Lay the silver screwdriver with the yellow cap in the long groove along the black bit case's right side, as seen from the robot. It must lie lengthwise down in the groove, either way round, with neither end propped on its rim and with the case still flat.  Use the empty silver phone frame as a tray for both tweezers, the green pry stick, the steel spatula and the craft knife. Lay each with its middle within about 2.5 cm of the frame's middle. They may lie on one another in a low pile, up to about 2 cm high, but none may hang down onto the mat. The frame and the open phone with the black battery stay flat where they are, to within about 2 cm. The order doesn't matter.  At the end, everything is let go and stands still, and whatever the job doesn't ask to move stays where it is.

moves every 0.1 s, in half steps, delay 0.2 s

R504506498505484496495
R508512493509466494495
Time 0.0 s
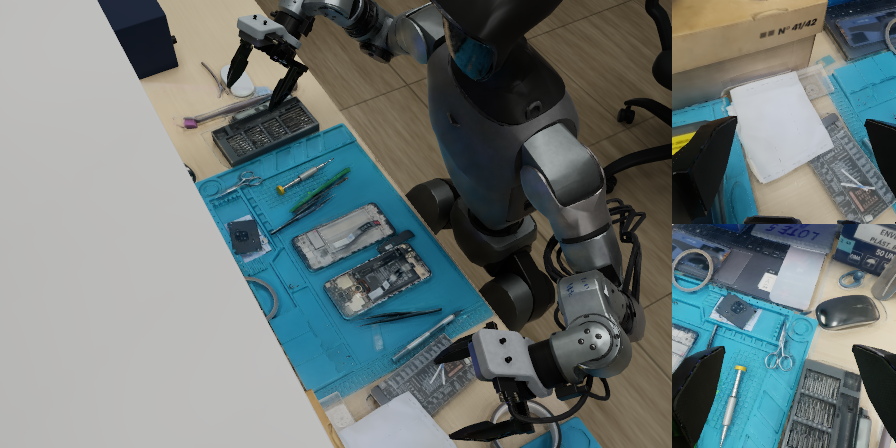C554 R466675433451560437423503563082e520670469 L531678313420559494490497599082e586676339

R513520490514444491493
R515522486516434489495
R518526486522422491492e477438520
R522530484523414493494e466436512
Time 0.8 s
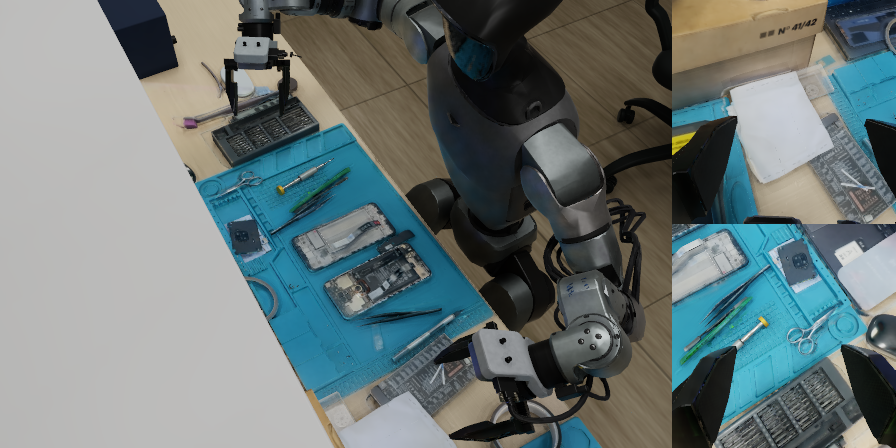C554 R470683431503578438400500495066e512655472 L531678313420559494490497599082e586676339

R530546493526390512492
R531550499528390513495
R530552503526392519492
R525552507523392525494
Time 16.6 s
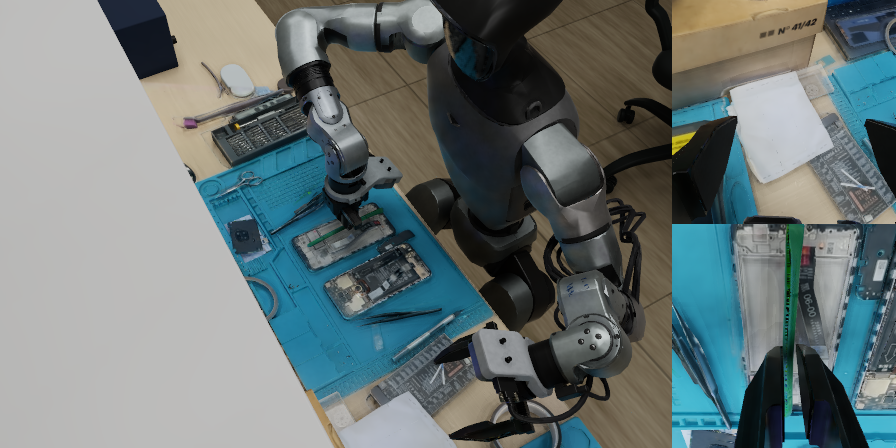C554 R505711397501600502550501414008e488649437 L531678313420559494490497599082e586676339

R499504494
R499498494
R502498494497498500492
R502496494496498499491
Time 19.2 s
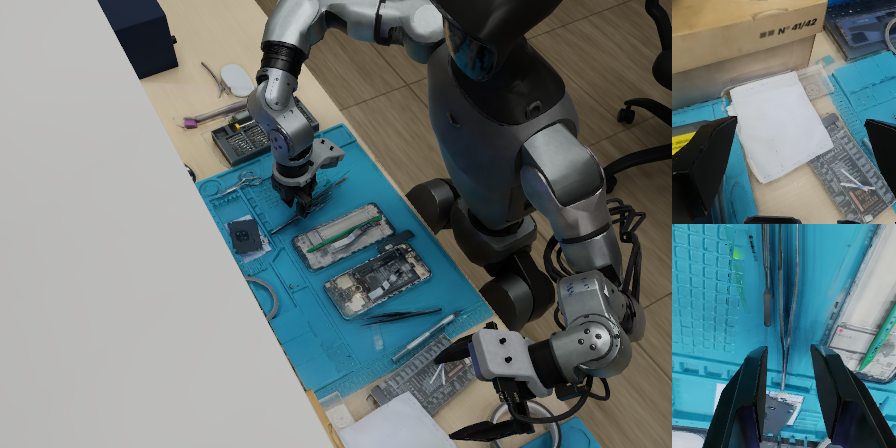C554 R485710404500600501568501427027e488642442 L531678313420559494490497599082e586676339

hold
hold
hold
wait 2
R497506500501500498494
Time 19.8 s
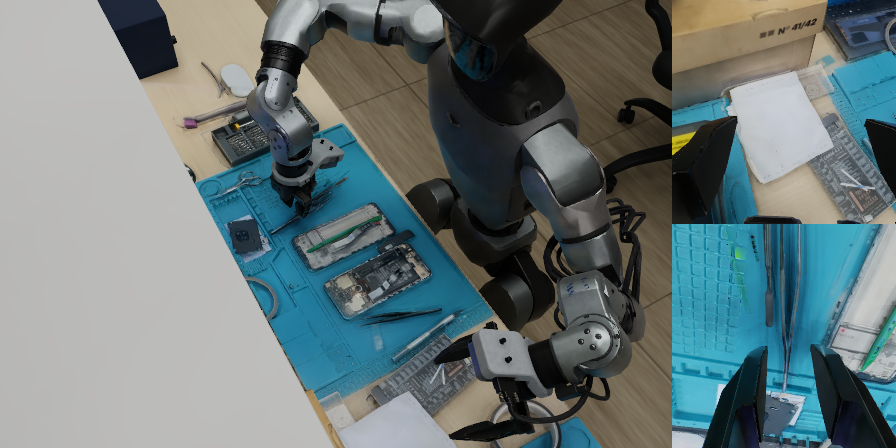C554 R484710404500600501567501426027e488643442 L531678313420559494490497599082e586676339

R496514502501500498494
R497520500
R499522502
R498516499
R497512498
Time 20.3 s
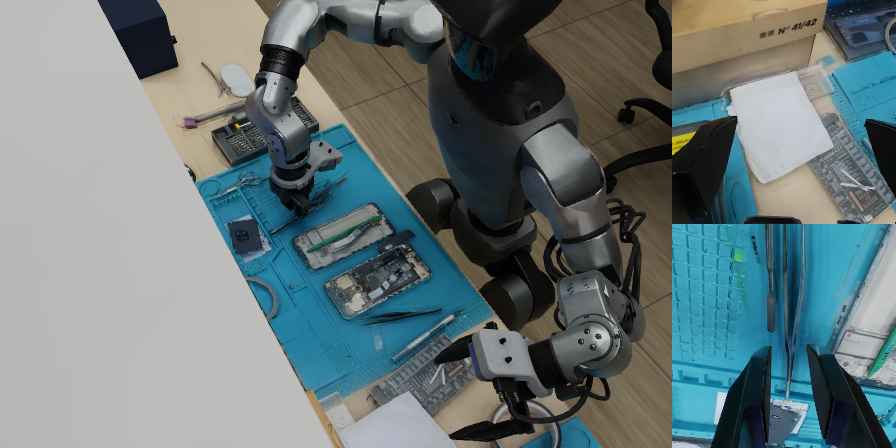C554 R484712405501600501567500426022e488644441 L531678313420559494490497599082e586676339

R498506499
hold
R501502498500500500479
R500502500500500500479
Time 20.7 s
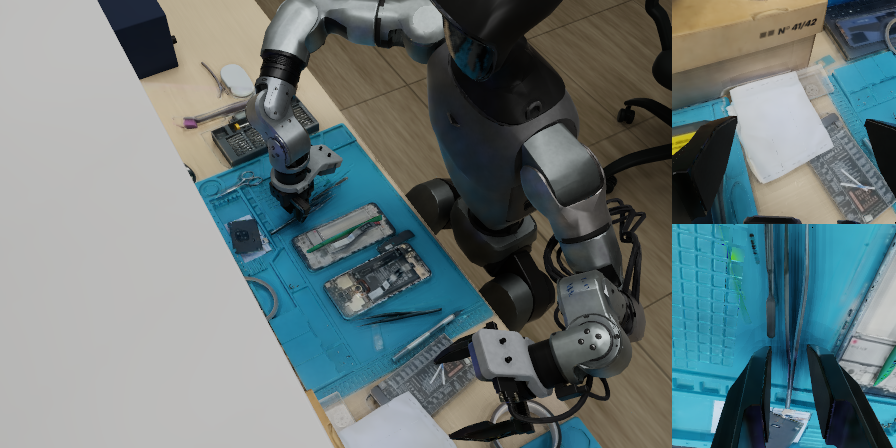C554 R484714405501600501567500426022e488645441 L531678313420559494490497599082e586676339

R500500500500500500491
R501500498500500500494
R500500500500500500494
R500500500500500500494
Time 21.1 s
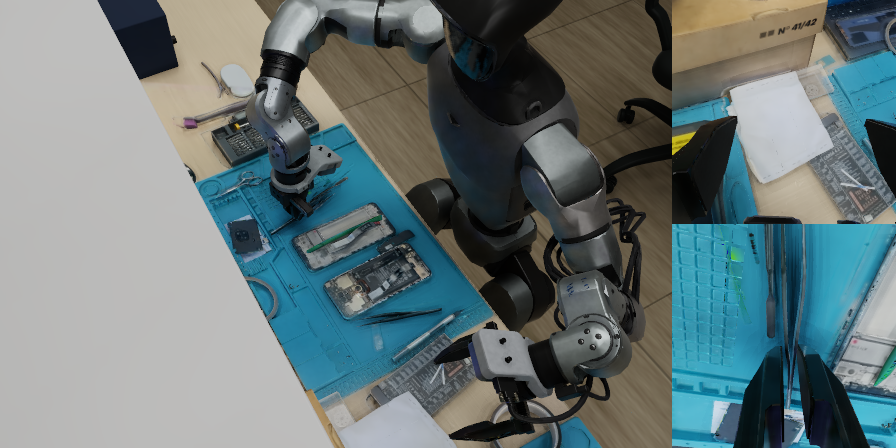C554 R484714405501600501567500426008e488645441 L531678313420559494490497599082e586676339

R500486500
R500472500
R521452486499510502494
R549440472498522499494
R571462459497530498494
R583486453498532496494
R563518463500522497494
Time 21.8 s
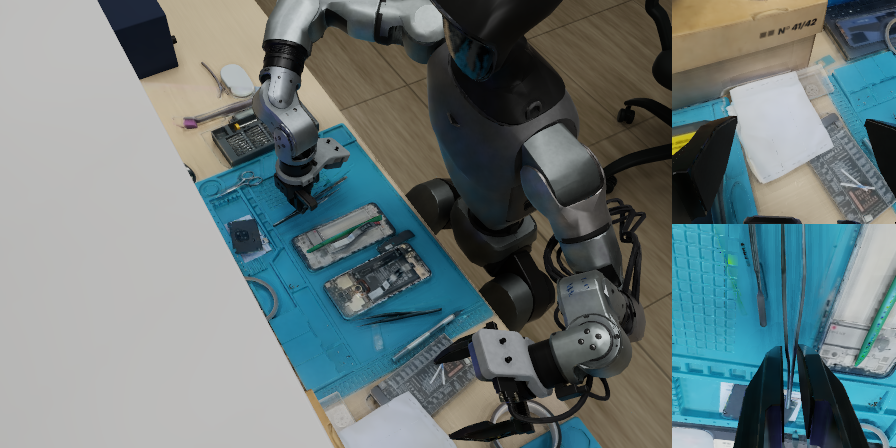C554 R487708403499600502562502421008e488642442 L531678313420559494490497599082e586676339

R538534479500514497494
R513534492500508500494
R500526497
R495512496498502503514
